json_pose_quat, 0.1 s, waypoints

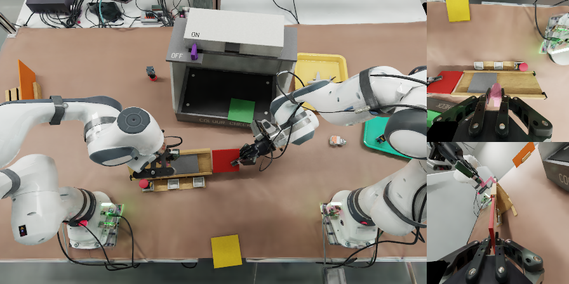R 173 -61 92, -39 83 -40, 77 5 -63, 7. L 150 205 209, 1 -1 -100, -8 100 -1, 26. Camera -88 16 1042, 35 1 -94, 0 -100 -1
{"right": {"position": [0.173, -0.061, 0.092], "rotation": [0.536, -0.681, -0.489, -0.100], "gripper": 0.007}, "left": {"position": [0.150, 0.205, 0.209], "rotation": [0.002, -0.042, 0.999, -0.005], "gripper": 0.026}}

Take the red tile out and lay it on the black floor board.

{"right": {"position": [0.173, -0.077, 0.096], "rotation": [0.537, -0.671, -0.502, -0.101], "gripper": 0.000}, "left": {"position": [0.146, 0.208, 0.197], "rotation": [-0.005, -0.042, 0.999, -0.003], "gripper": 0.000}}
